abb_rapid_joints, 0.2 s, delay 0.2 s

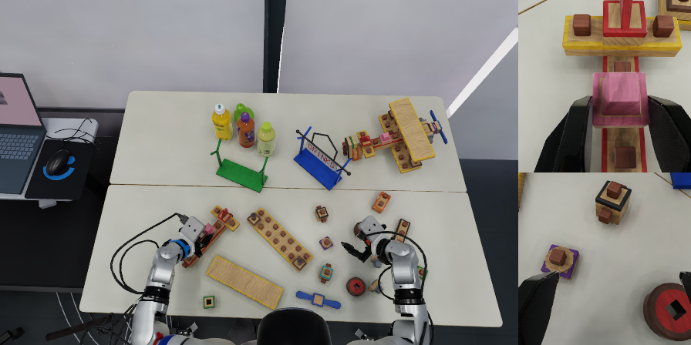R joints -26 -47 2 6 16 36 55, 326 -205 78, 54 53 -65, 70 -71 -1, 81. L joints -22 64 -14 8 -42 24 -36, 331 223 65, 61 -48 -63, -62 -79 0, 31. Camera 41 49 1048, 44 2 -90, 2 -100 -2
T_ROB_R: MoveAbsJ [-26.2,-47.0,2.1,5.7,15.7,36.3,55.5], vmax, fine, tool0;
T_ROB_R: g_MoveTo 81.5;
T_ROB_L: MoveAbsJ [-22.0,64.4,-14.3,8.5,-42.3,24.0,-36.2], vmax, fine, tool0;
T_ROB_L: g_MoveTo 31.0;

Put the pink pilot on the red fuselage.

T_ROB_R: g_MoveTo 81.4;
T_ROB_L: MoveAbsJ [-22.4,63.8,-15.1,9.3,-41.3,23.5,-37.2], vmax, fine, tool0;
T_ROB_L: g_MoveTo 16.7;
